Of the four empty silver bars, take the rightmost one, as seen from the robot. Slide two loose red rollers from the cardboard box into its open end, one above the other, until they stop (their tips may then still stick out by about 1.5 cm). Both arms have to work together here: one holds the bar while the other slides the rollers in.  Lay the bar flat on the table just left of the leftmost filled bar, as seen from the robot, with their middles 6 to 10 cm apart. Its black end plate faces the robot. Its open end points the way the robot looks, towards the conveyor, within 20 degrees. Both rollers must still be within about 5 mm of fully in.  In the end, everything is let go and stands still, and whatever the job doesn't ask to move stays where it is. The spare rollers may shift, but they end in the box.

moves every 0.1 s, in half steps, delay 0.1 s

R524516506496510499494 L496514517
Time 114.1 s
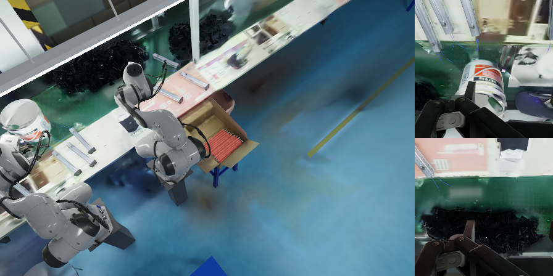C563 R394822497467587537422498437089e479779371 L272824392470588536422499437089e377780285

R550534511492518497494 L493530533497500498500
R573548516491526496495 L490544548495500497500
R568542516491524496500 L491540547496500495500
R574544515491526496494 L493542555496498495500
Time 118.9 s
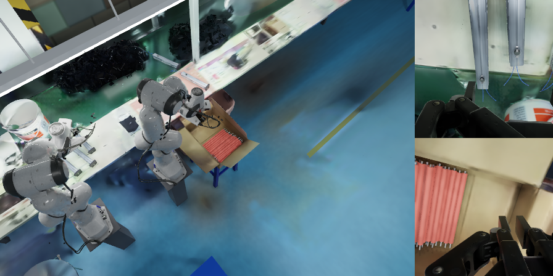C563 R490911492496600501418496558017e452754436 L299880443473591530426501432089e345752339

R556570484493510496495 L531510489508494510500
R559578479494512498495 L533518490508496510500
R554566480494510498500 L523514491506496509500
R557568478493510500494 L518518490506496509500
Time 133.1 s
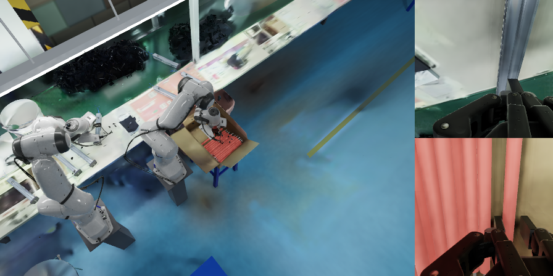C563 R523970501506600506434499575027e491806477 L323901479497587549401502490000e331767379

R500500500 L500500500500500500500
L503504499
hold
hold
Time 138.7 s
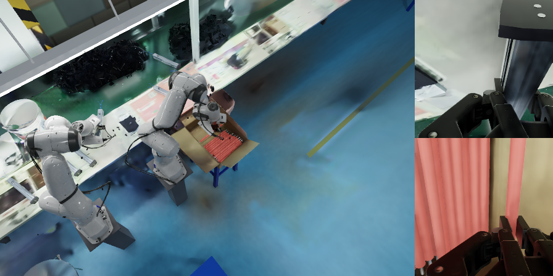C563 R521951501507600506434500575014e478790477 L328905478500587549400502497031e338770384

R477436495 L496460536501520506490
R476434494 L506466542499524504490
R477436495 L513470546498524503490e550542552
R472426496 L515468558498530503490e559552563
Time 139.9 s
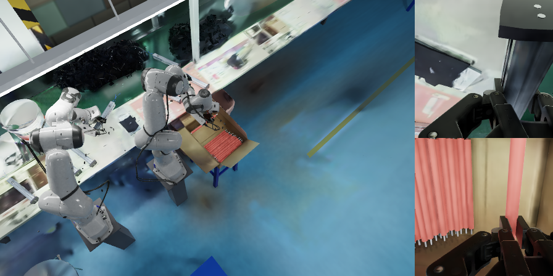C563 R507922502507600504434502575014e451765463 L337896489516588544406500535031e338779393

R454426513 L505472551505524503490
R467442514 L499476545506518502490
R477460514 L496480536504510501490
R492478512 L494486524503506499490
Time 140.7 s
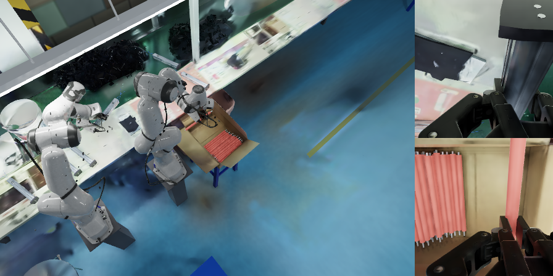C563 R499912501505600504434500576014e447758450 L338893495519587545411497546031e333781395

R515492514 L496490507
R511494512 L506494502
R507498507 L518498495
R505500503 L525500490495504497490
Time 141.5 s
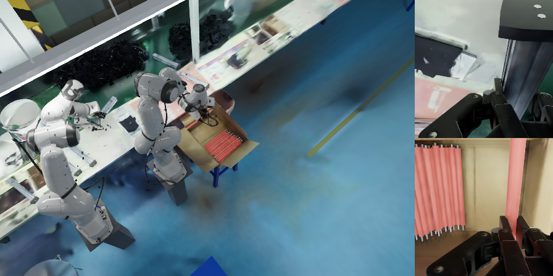C563 R500911503506600506434500575014e447758449 L336892497519587545411496545031e332782396

L508498491
L504498491
R502502497 L498498492
R502502497 L494498491
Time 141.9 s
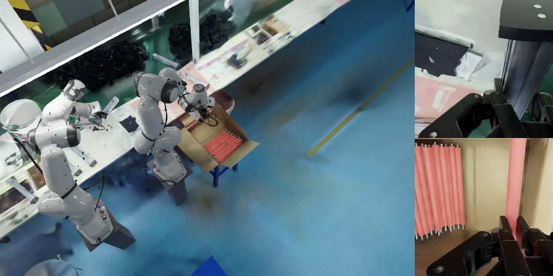C563 R500911504506600506434500575014e447758449 L339892497520587545412496546031e332782396

R502502497 L493498493
L493498493
L493498493
L493498493
L493498493
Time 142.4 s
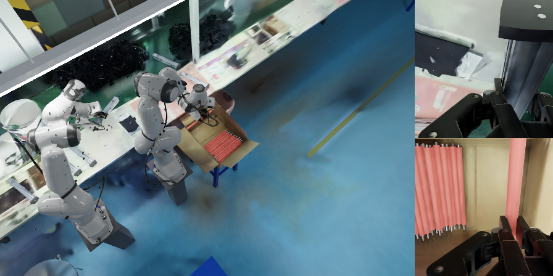C563 R501911503507600505434500575014e447758450 L338892496520587545411496546031e332782396

L494498494
L497498493
L502498494
L503498495
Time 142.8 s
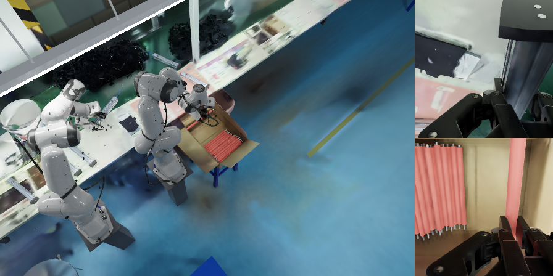C563 R501911503507600505434500575014e447758450 L337892496519587545411496546031e332782396

L503498495
L503498495
L502498497
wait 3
Le498498499
L504496505503500499490e498498499
L508492513506502499490e501498498
L515488521508502498490e501498498
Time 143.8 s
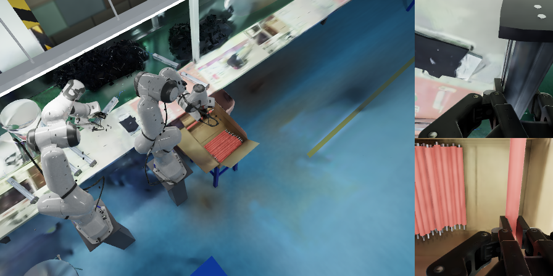C563 R501911503507600505434501575014e447758450 L338892496520587544411497546031e332782396

L520484532513502499490e504498498
L522482543517502499490e506498499
L523478553521502501490e507496497
L516476563523500505490e508496498
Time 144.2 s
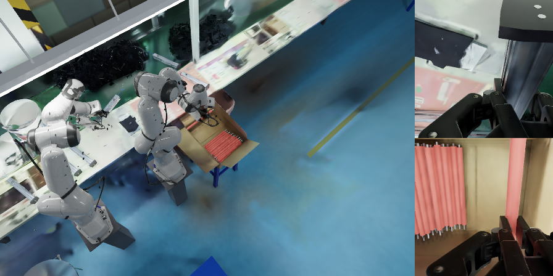C563 R501911503507600505434501575014e447758450 L342889498524585547412498548031e333782395

L507472574527498510490e509496497
L500468584530494512490e510494495
L488466595534492517490e513492494
L473466604536486521490e513492494
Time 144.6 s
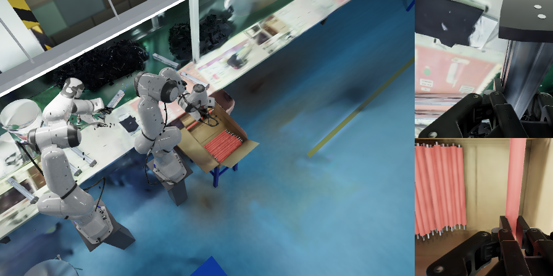C563 R501911503507600505434500575014e447758450 L350883504529580553414497552031e334781395

L455468609536480526490e513492494
L436470613534474532490e514492493
L421474611533470538490e514490493
L412474610529466540490e515488491
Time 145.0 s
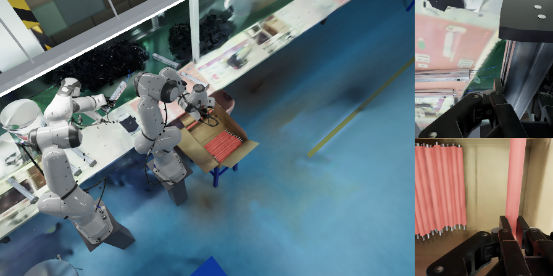C563 R501911503507600505434500575014e447758450 L355874515531570564415490552031e335780394

L401478600524464544490e517488489
L390482588517462544490e518488490
L383484581514460545490e519488489
L374484576509458544490e519488489
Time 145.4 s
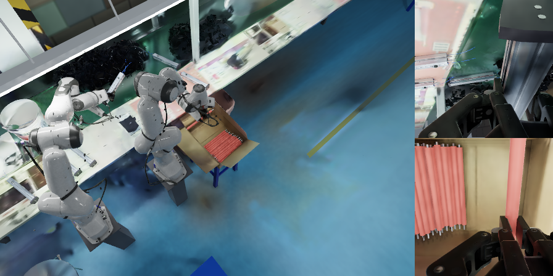C563 R501911503507600505434501575014e447758450 L352867525521564574414477545031e337779393

L367492569504456545490e519488489
L360508547495456544490e520486487
L357528522484458542490e520486487
L360544499474460540490e521486485
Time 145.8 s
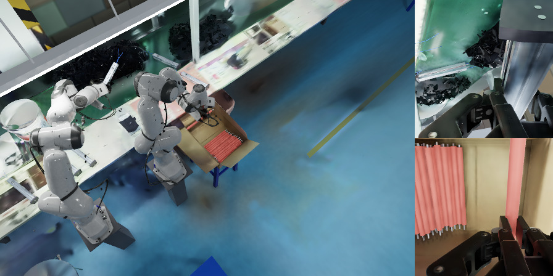C563 R501911503507600505434501575014e447758450 L344858537507557582413464532031e339778392

L363552483466462538490e520486484
L369564467459464533490e520486484
L380576450453468529490e518486483
L391586436449472524490e518486483
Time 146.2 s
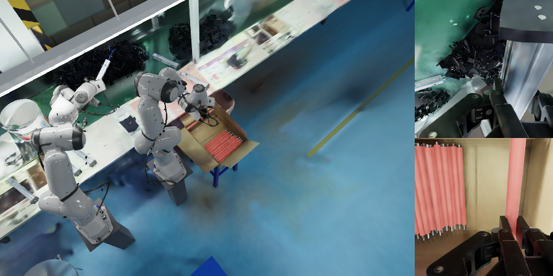C563 R501911503507600505434500575014e447758450 L332856539491559581414455524031e342776391

L404596423443476518490e517486485
L418604413439482513490e517488485
L435612403437488509490e517488485
L453618396437494502490e517488485
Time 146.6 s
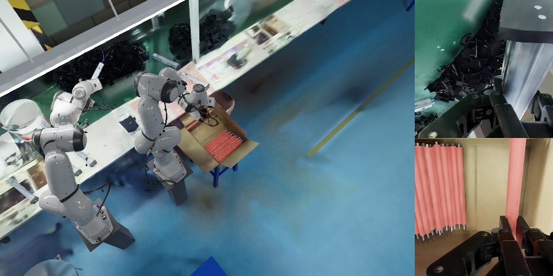C563 R501911503507600505434500575014e447758450 L321859536482566573415452523031e344775389

L472620389436498496490e517488485
L492622385437502490490e514488485
L510620382438508486490e514488485
L526616383441512481490e514488485
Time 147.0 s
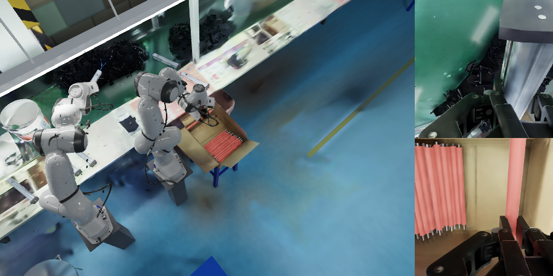C563 R501911503507600505434500575014e447758450 L316866528482576562415456529031e346773387

L542612384443518477490e514490485
L557608387446520472490e511490486
L569602390450524470490e511490486
L580594395454526468490e510490488
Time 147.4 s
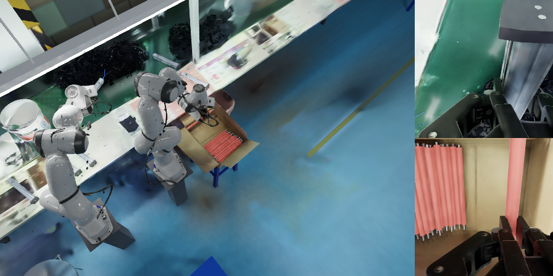C563 R501911503507600505434500575014e447758450 L318874520489584553414465537031e347772385

L589586400460528467490e510492488
L597578406464530464490e510492488
L601572411467530462490e509492489
L604566417470530461490e507494490
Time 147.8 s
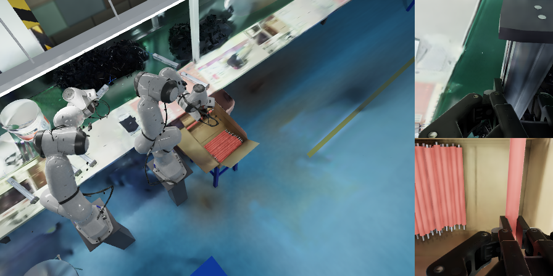C563 R501911503507600505434500575014e447758450 L323880513500588548415475546031e348771384

L605558423474530464490e507494490
L605552430475530465490e505494492
L605546434478530464490e505496492
L604540439480528465490e504496493
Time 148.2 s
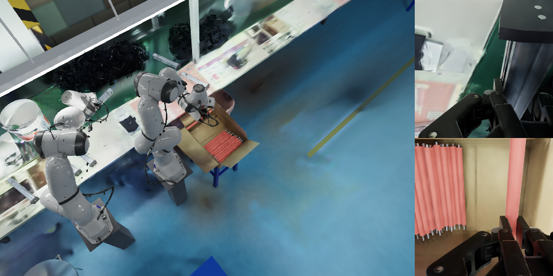C563 R501911503507600505434500575014e447758450 L328883508510588546416483552031e349770383

L599538443480528468490e504496493
L594534447481526471490e505498496
L588532450481524471490e504498498
L581532453481522474490e504498498
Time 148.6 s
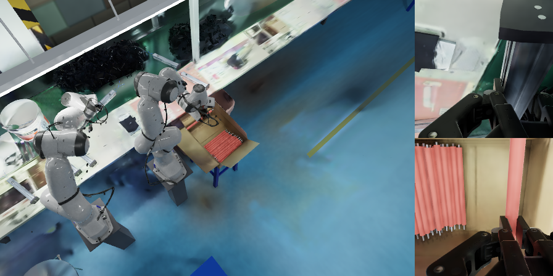C563 R501911503507600505434500575014e447758450 L332884507516588546418486555031e349770382

L577530455480520475490
L576530456480520475490
L576530456480520475490
L576532456480520475490
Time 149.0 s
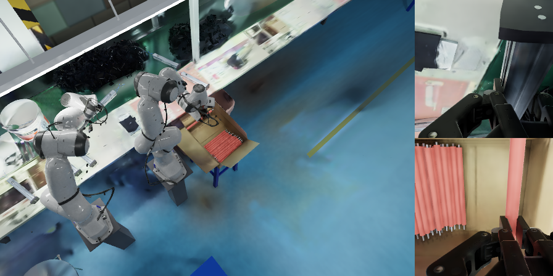C563 R501911503507600505434500575014e447758450 L332884506517587546418487556031e350770382

L572530459482518476490
L564526463483516479490
L557524468485514483490
L547520471485512486490
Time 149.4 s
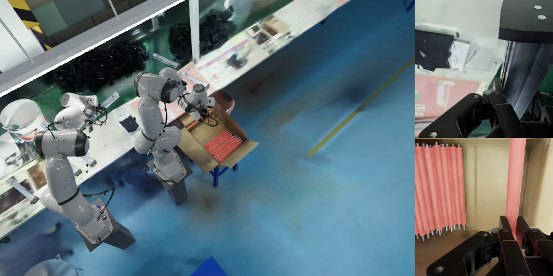C563 R501911503507600505434500575014e447758450 L336886504523588542420492559031e350770382

L539516477489508488490
L528512482491506492490
L519508489494504494490
L512506493
